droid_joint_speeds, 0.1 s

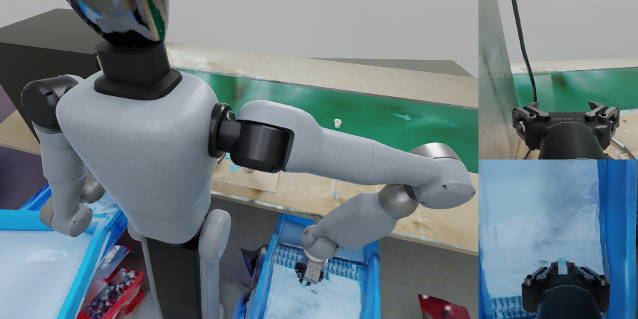R joints -20 17 -101 104 -74 -2 -26, 74 -398 -137, 0 1 -100, 11 99 1, 16. L joints 85 -78 -34 -115 -11 26 5, 541 226 188, 95 -13 -29, -14 -99 -1, 102. Camera -384 -290 862, 70 21 -68, 28 -96 0

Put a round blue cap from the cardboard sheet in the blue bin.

[-0.60, 0.27, 0.37, -0.60, 0.00, -0.11, 0.29, 0.89, 0.00, 0.00, 0.00, 0.00, 0.00, 0.00, 0.00, 0.00]
